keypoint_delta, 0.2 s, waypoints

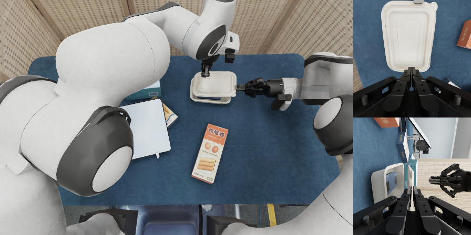R 265 718 431, -99 13 9, -12 -99 2, 4. L 110 656 462, 0 100 1, -11 1 -99, 2. Camera 826, 0 92 38, 100 0 0

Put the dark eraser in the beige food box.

R494502498500494494501503494 L500500500501500504499500495
